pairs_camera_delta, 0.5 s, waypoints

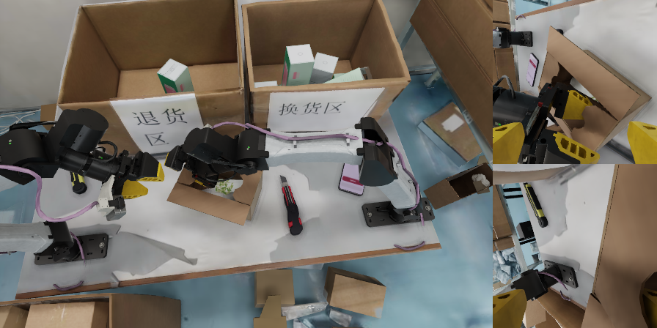R -165 18 766, -73 17 66, 66 44 61, 73. L -214 44 658, 74 37 57, -67 44 59, 73. Camera 865, -2 -44 -90

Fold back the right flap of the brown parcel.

R: position x=+1 y=-8 z=-17 rotation rx=-0.2 ry=+2.6 rz=-1.0 grip=+1 | L: rotation rx=+0.0 ry=+0.2 rz=+0.1 grip=+1
